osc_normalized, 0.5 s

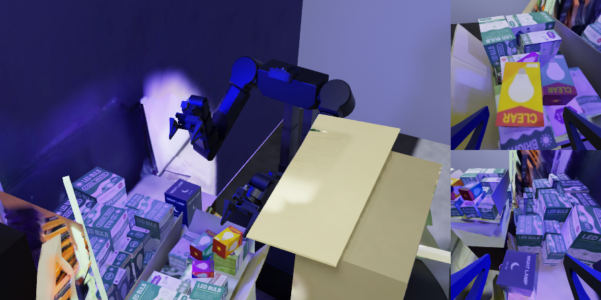R 574 -197 372, 89 23 -39, 25 -97 0, 84. L 797 192 306, 87 -6 -49, -7 -100 1, 85. Base. Camera 1800 867 1427, -67 -48 -56, -58 82 0

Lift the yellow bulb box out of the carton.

[0.000, 0.000, 0.000, 0.000, 0.000, 0.000, -0.71, 0.039, -0.022, -0.066, 0.008, -0.002, -0.012, -0.69, 0.000, 0.000, 0.000]
